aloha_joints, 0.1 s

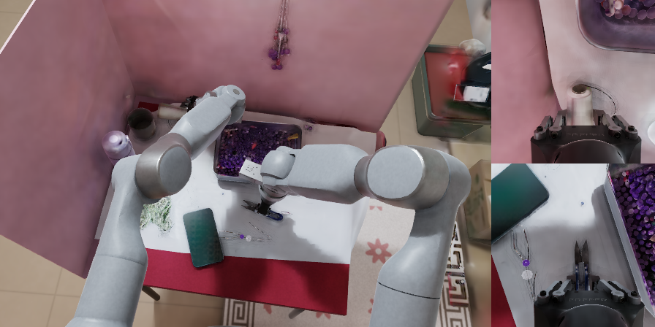R joints 46 85 -118 92 106 -33 -11, 451 -38 13, 3 9 -100, 95 -32 0, 21. L joints -20 -91 122 -35 -40 41 48, 736 235 24, 36 52 -77, -92 9 -37, 41. Camera 60 2 1151, 42 1 -91, 8 -100 2
[-0.356, -1.597, 2.136, -0.605, -0.695, 0.710, 0.845, 0.40, 0.805, 1.489, -2.058, 1.608, 1.858, -0.573, -0.194, 0.21]

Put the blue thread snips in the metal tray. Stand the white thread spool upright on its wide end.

[-0.365, -1.595, 2.128, -0.623, -0.681, 0.717, 0.848, 0.36, 0.805, 1.489, -2.058, 1.608, 1.858, -0.573, -0.194, 0.11]
